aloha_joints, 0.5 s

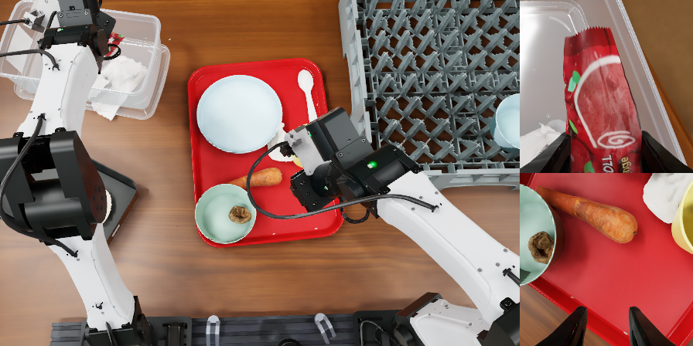R joints 31 83 58 -45 -12 -1, 253 -56 129, 17 35 -92, 56 -80 -21, 28. L joints 6 126 105 -27 -16 -53, 575 351 144, 60 33 -73, 76 -51 40, 42. Camera 43 32 891, 30 -2 -95, -3 -100 1
[0.101, 2.202, 1.826, -0.472, -0.280, -0.926, 0.46, 0.539, 1.447, 1.008, -0.777, -0.211, -0.011, 0.30]

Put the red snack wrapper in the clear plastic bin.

[0.160, 2.271, 1.974, -0.485, -0.365, -1.094, 0.00, 0.669, 1.529, 1.093, -0.746, -0.167, 0.054, 0.31]
